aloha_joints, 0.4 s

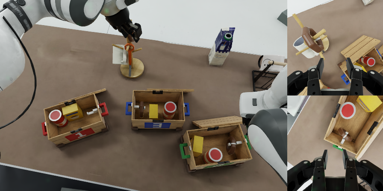R joints 16 -25 1 -131 -6 100 -113, 380 -314 247, -9 -14 -99, 74 66 -16, 34. L joints 3 18 -31 -80 -1 112 3, 664 148 314, 19 -25 -95, -43 -89 15, 51. Camera 147 0 880, 44 9 -89, 19 -98 -1
[0.058, 0.309, -0.543, -1.405, -0.013, 1.956, 0.055, 0.58, 0.274, -0.429, 0.018, -2.287, -0.104, 1.740, -1.969, 0.39]

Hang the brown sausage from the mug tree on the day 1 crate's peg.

[-0.008, 0.261, -0.434, -1.487, 0.050, 2.150, -0.506, 0.58, 0.274, -0.429, 0.018, -2.287, -0.104, 1.740, -1.969, 0.39]
